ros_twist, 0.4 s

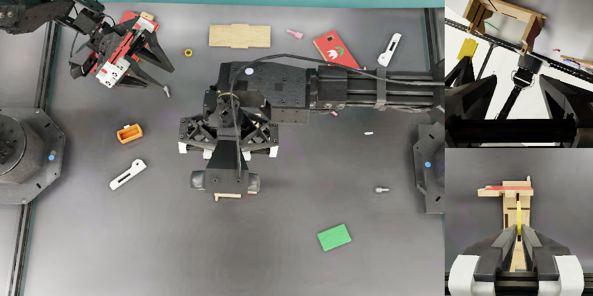R -26 21 151, -26 1 -97, 1 100 1, 3. L 138 151 130, -43 -76 -48, 88 -24 -41, 49. Camera -173 14 812, 25 2 -97, 3 -100 -1

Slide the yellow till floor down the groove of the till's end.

right_twist: {linear: {x: 0.002, y: -0.001, z: -0.002}, angular: {x: -0.01, y: 0.00, z: 0.00}}
right_gripper: {position: 0.000}
left_twist: {linear: {x: 0.002, y: 0.000, z: 0.000}, angular: {x: 0.00, y: 0.00, z: 0.00}}
left_gripper: {position: 0.049}
